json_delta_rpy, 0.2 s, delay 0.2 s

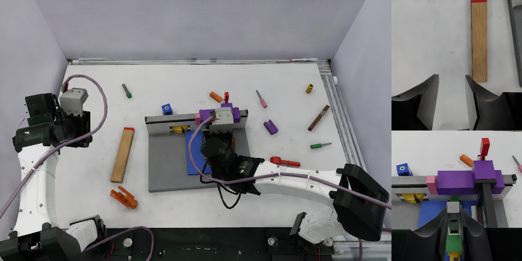R 296 -48 193, 97 6 -22, 6 -100 0, 16. L 271 345 201, 64 -10 -76, -15 -99 0, 35. Camera -168 9 954, 52 0 -86, -1 -100 0

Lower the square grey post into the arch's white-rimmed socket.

{"right": {"position": {"x": -0.3, "y": 0.3, "z": -4.0}, "grip": 0.00}}
